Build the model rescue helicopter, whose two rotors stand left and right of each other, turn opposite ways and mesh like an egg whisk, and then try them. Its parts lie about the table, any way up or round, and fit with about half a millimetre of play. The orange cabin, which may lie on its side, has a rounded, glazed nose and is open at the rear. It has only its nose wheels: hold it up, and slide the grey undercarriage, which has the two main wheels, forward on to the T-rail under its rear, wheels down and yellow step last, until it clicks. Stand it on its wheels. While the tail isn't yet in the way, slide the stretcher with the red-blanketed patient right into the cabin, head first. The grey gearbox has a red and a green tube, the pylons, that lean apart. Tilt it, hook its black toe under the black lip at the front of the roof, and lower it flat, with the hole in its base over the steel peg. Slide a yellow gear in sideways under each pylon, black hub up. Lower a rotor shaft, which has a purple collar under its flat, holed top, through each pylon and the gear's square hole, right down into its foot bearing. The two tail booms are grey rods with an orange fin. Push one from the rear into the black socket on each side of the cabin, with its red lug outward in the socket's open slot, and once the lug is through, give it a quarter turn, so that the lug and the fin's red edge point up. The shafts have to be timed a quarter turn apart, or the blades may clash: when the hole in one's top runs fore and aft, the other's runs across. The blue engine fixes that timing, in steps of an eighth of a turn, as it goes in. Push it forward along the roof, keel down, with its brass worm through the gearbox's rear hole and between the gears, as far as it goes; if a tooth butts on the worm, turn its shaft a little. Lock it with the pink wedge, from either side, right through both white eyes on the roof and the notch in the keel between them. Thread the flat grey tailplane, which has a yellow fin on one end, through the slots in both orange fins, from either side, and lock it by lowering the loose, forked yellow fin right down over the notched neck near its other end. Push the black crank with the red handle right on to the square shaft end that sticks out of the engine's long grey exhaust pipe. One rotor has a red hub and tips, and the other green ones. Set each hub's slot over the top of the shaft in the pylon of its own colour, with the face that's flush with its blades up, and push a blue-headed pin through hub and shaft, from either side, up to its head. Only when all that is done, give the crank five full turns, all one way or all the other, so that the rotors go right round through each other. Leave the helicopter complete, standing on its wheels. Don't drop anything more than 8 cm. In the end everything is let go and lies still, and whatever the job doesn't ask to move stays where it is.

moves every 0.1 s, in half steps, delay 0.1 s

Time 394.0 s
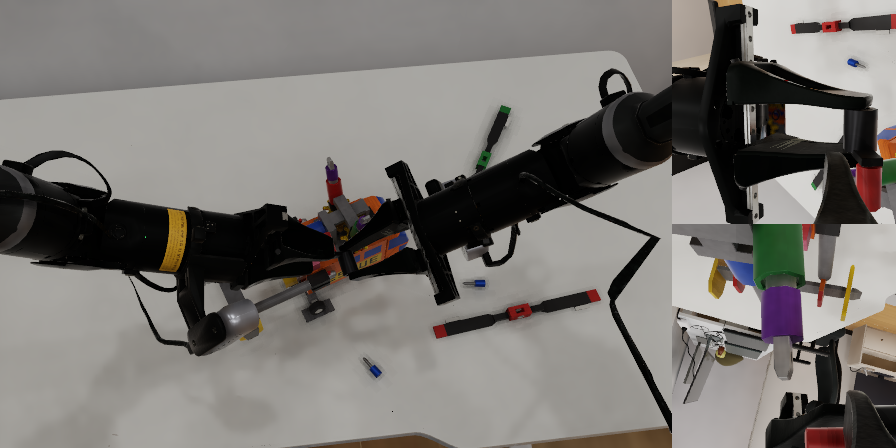C559 R502638319416553484530519406023 L499632312586548515451587505035

L529516511498498502500
L524514517
L520514518
L518514518
L514512518
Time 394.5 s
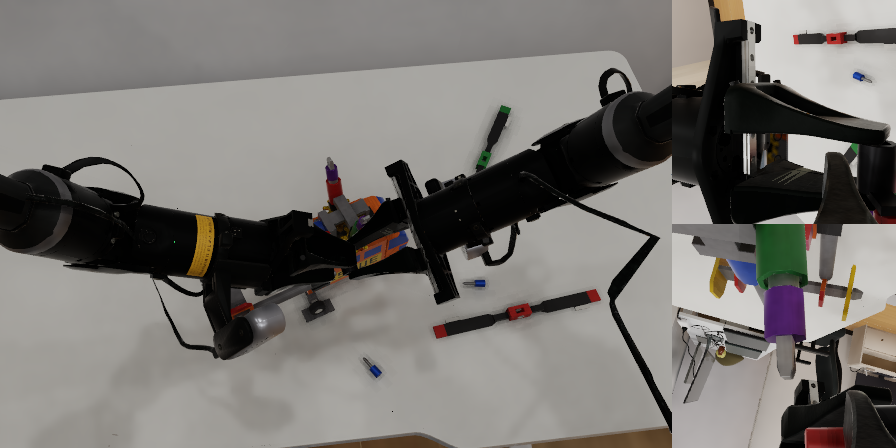C559 R502638319416553484530519406023 L504635312587548514451587504035

L510508517
L510508517
L512508515
L512510515
L508508515
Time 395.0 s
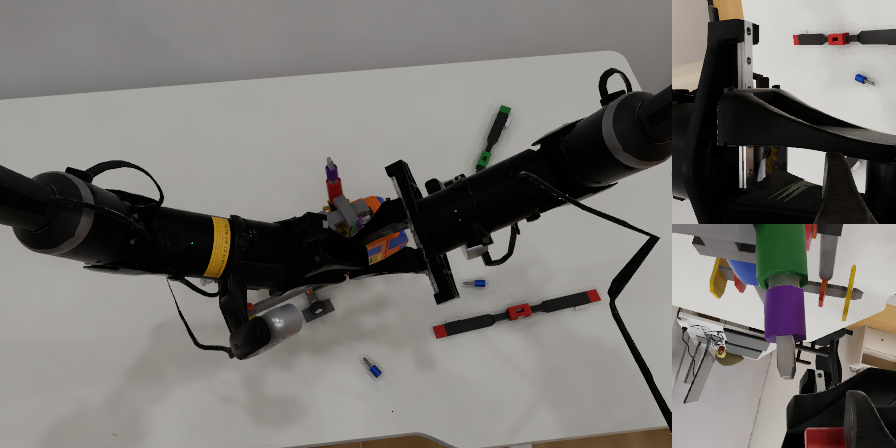C559 R502638320416553485529519406023 L507636313587548515451587504035

L505504513
L503504510
R496498498 L501504510
R496498498 L501504510
R496498498 L501504510
R496498498 L501504508
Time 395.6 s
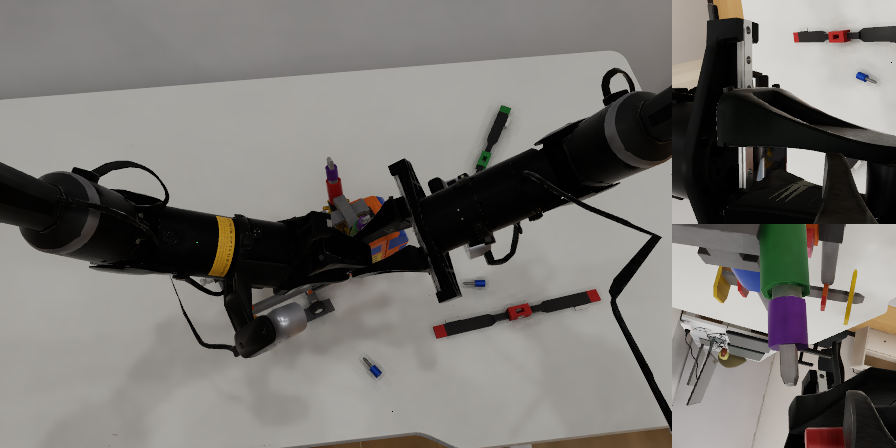C559 R503639320417553486529519406023 L507637314586548515451587504035

R496496496 L501502506
R496496496 L499502506
R494494495 L500502504
R494494495
R494494495
